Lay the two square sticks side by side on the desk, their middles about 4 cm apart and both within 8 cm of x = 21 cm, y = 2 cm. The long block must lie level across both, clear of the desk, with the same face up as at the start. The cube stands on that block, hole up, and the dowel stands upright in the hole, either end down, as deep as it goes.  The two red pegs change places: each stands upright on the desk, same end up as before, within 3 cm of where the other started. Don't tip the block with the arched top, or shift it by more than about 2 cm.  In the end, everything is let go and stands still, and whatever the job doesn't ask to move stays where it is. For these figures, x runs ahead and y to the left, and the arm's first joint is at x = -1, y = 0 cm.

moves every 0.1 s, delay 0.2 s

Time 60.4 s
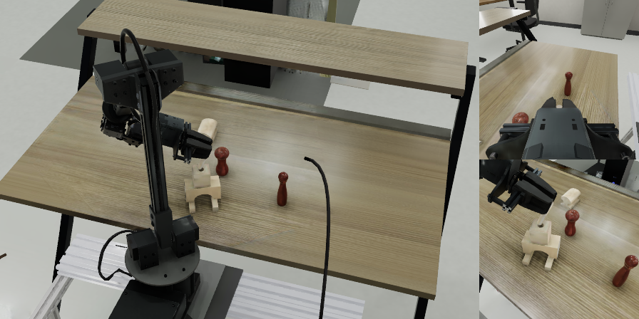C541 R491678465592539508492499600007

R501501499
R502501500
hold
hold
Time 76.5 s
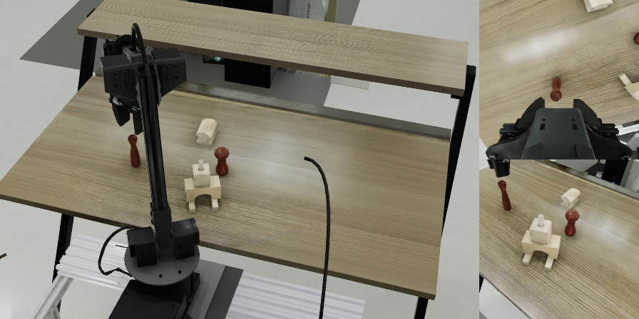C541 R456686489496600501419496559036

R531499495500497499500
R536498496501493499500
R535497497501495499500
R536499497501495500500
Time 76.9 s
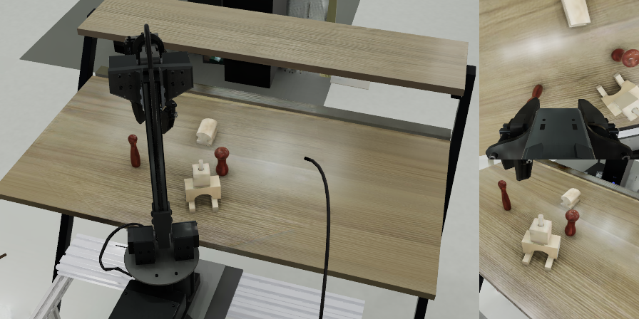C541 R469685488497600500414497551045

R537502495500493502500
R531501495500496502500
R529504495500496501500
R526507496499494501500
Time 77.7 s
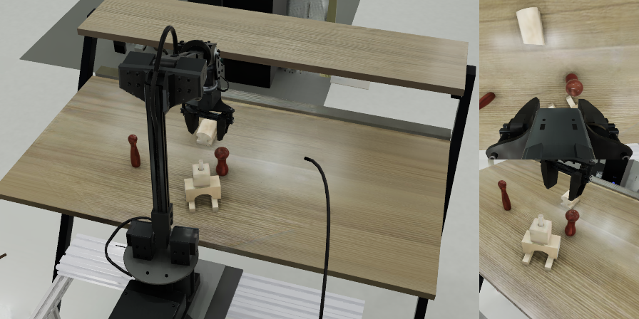C541 R490688486497600499406497535045

R510507498
R508506499500498500500
R508506498
R507505498500498500500
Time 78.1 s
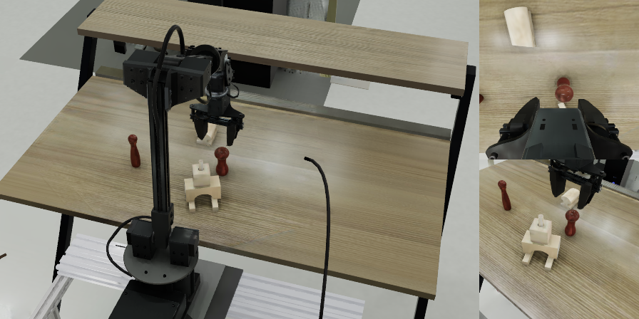C541 R494691485496600499405497532045

R504505499
R501507500
R500505500
R500502499
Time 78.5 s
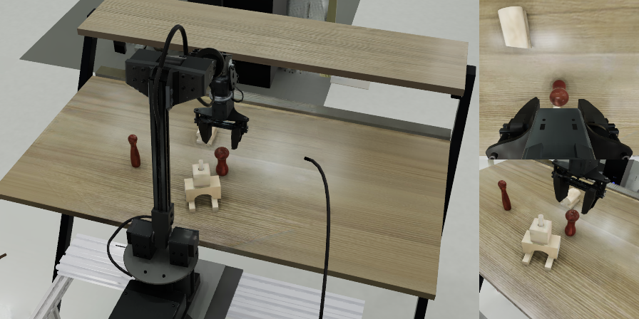C541 R495692485497600499405497531045

hold
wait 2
R501507499
R502511498
R501512498
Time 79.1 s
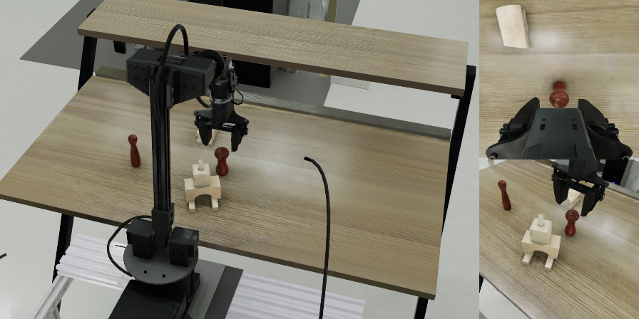C541 R495694485497600499405497531045

R501510499499499500500
R501506499
R501506499
R501506500
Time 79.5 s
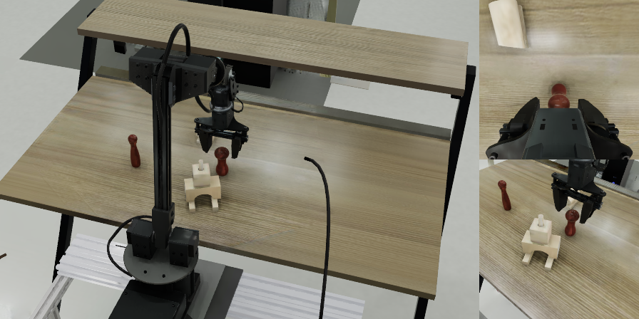C541 R495698485496600498405497530045

R500508500
R500508501
R500505500500500500469
R500502500500500500469
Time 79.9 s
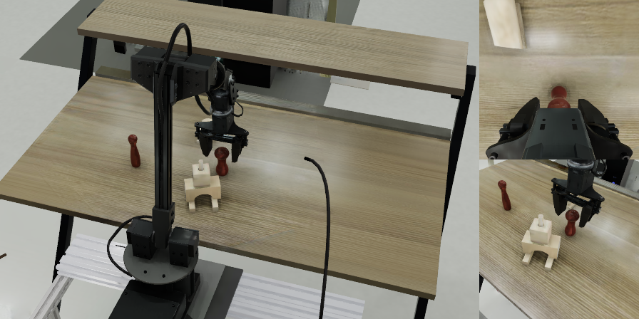C541 R495700485497600499405497530045

R500500500500500500481
R500500500500500500487
R500500500500500500487
R500500500500500500487
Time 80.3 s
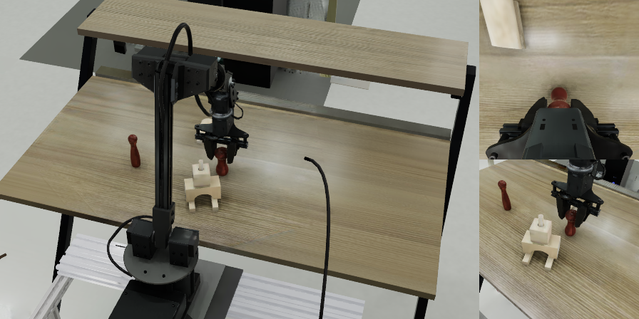C541 R495701485497600499405497530027

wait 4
R503483501502501499490
R507466503503502497490
R516472492502507497490
R523487480500512499490
R531495475500517501490
R533497476502521502490
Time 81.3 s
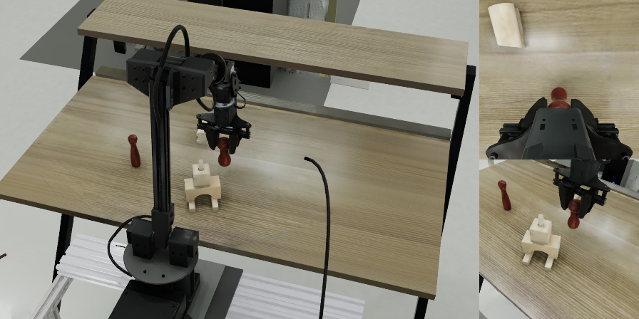C541 R499693482498600501407497536027

R523497485502515501490
R523498484501513500490
R525500481500515500490
R522499484500513500490
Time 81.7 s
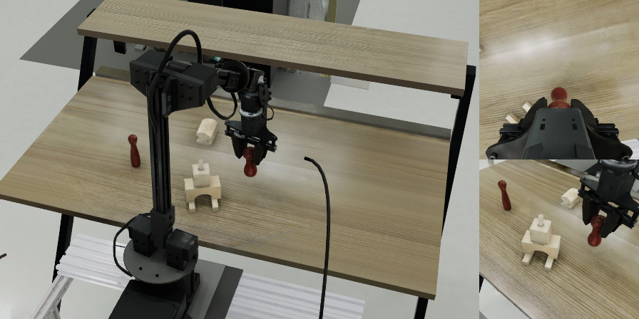C541 R509693474497600500414497552027

R519503485500510500490
R517506486500508501490
R516507486499508501490
R514506488499506501490
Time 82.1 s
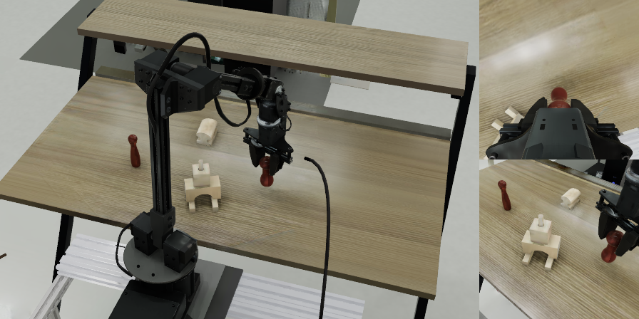C541 R517694467497600501424498565027

R510507491499504501490
R508508494500503500490
R505507496
R504507496500502501490
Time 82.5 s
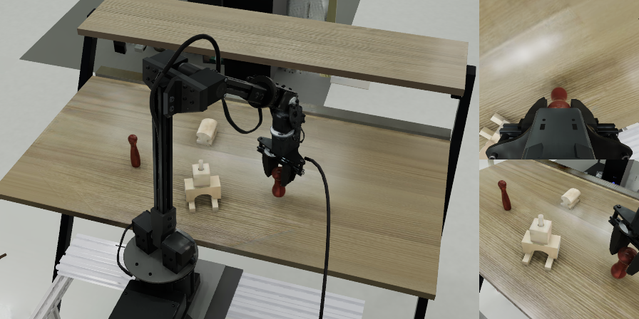C541 R522697464497600500429498570027

R504506497
R502506499
R500507501
R500505500
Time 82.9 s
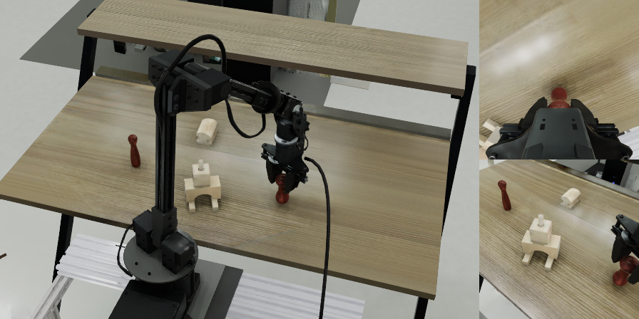C541 R523700463497600500430498571027

R500502500500500500517
R500500500500500500517
R500500500501500500513
hold
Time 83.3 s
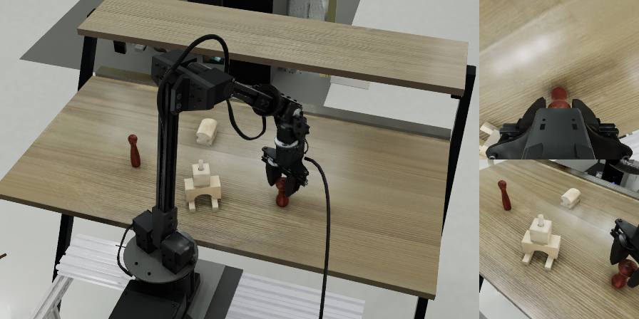C541 R523701463496600500430498571036

hold
hold
hold
hold
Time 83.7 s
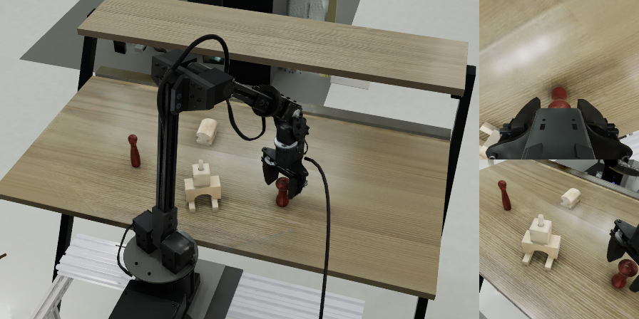C541 R523701463496600500430497571043

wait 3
R504483501501500497500
R506467501502500495500
R503460502501500497500
R500462504501499498500
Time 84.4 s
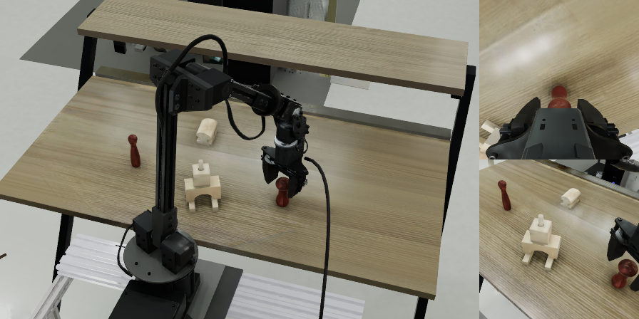C541 R522699462496600501430497571043

R503469500500499499500
R507475495
R509486495499501500500
R509495497499501501500
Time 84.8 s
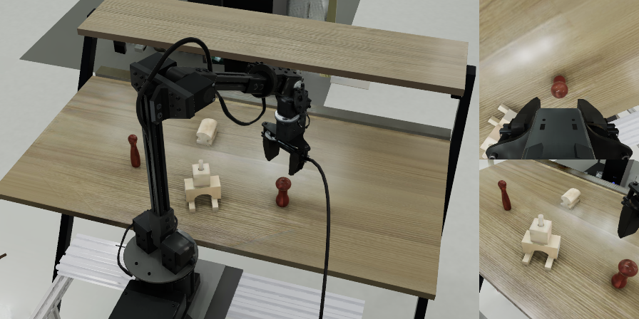C541 R523685462496600501429497570043

R508499498499500503500
R507500498499501503500
R505501499
hold
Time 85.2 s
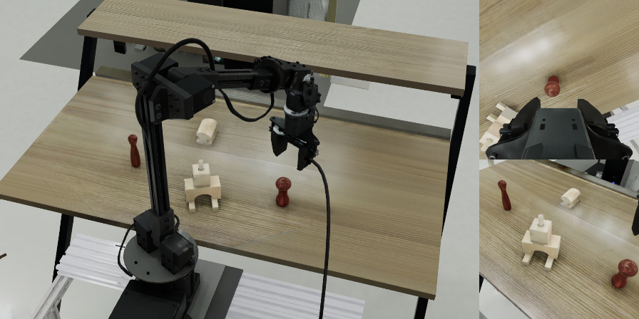C541 R526683461496600501429497570043

hold
hold
hold
hold
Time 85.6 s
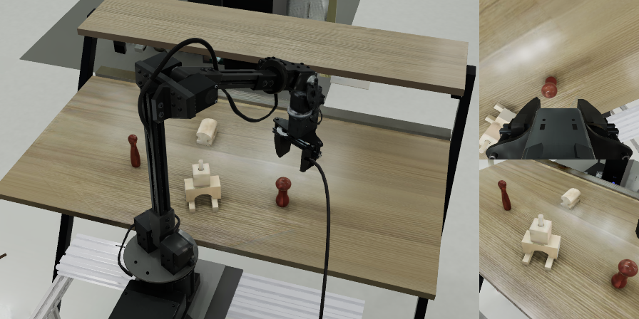C541 R527684461496600500430497571043

hold
hold
hold
hold
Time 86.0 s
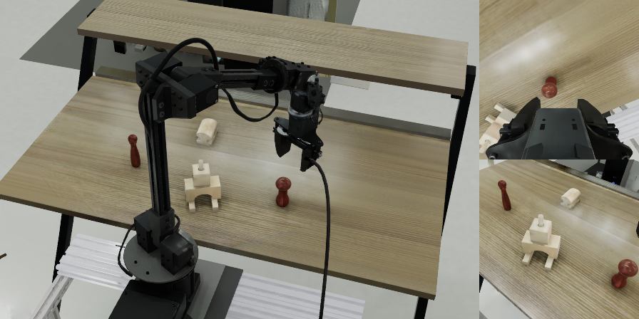C541 R527683461495600500430497571043

hold
hold
hold
hold
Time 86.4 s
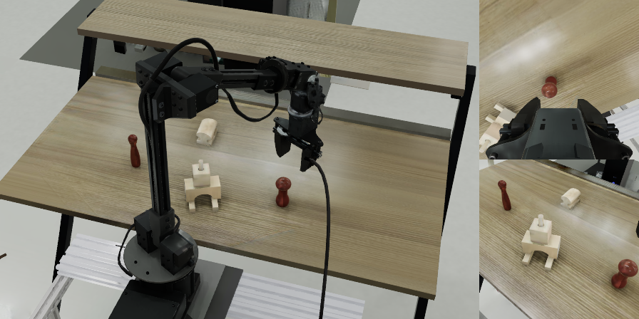C541 R527684461495600500430497571043

hold
hold
hold
hold
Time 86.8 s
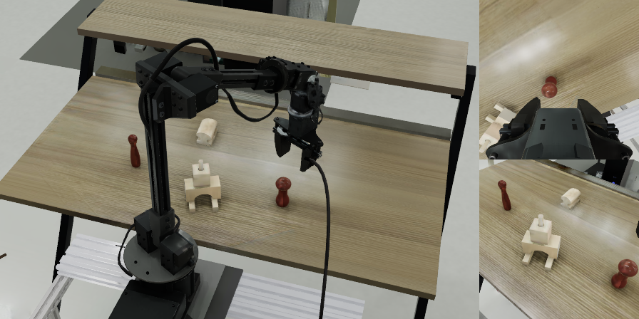C541 R527684461495600500430497571043

done
